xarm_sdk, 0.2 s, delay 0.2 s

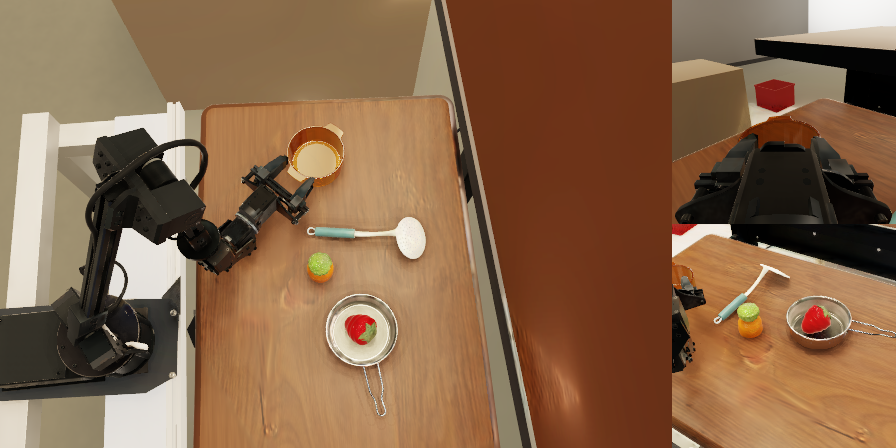R 251 201 58, 71 70 -8, 70 -71 -4, 44. Camera 277 -122 829, 3 30 -95, 100 -10 0
arm.set_servo_cartesian([250.8, 200.7, 57.7, -152.3, -84.7, 17.1])
arm.set_gripper_position(666)

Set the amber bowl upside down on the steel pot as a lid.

arm.set_servo_cartesian([251.4, 203.0, 35.9, -154.8, -84.1, 20.5])
arm.set_gripper_position(667)
